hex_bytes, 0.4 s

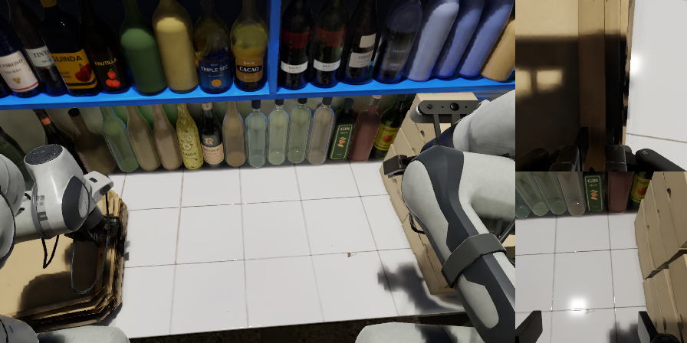R 320 566 464, -2 89 46, 100 1 2, 87. L -423 858 464, 0 100 0, 97 0 23, 19. Camera 962, 0 77 64, 100 0 0

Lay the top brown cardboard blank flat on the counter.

8008008008008008000157FF807805800800800C9C
